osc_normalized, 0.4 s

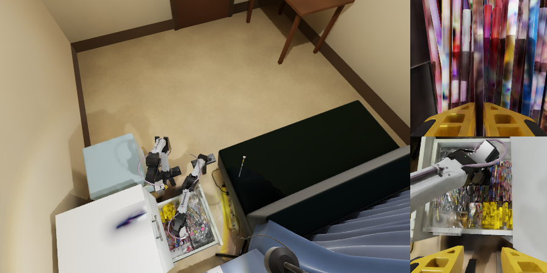R 199 -209 525, 57 1 -82, 1 -100 -1, 30. L 438 -200 108, 27 -15 -95, -4 -99 14, 5. Camera 609 -64 1914, -43 17 -89, 36 93 0

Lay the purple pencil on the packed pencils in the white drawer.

[0.000, 0.000, 0.000, 0.000, 0.000, 0.000, 0.35, 0.001, 0.002, -0.002, 0.002, 0.000, -0.003, 1.00]
